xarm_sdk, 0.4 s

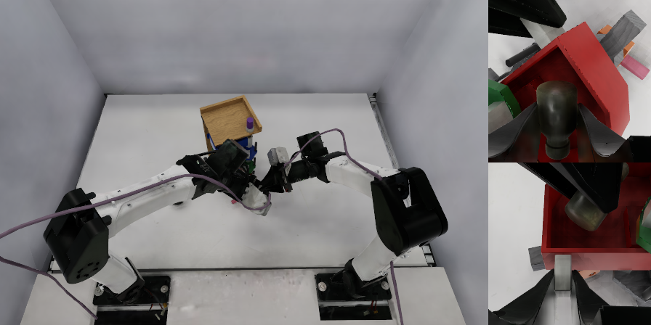R 264 -55 108, -15 95 -28, 99 16 2, 10. L 270 1 127, 23 -52 -82, -73 47 -50, 24. Camera -109 9 852, 53 -2 -85, -2 -100 1
right.set_servo_cartesian([263.7, -54.9, 108.4, 176.7, -73.9, 102.3])
right.set_gripper_position(90)
left.set_servo_cartesian([269.9, 0.9, 127.2, -148.7, -15.3, -131.9])
left.set_gripper_position(223)

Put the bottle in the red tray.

right.set_servo_cartesian([263.7, -54.9, 108.4, 176.7, -73.7, 102.3])
right.set_gripper_position(0)
left.set_servo_cartesian([272.9, -2.7, 131.0, -147.6, -15.8, -131.7])
left.set_gripper_position(0)
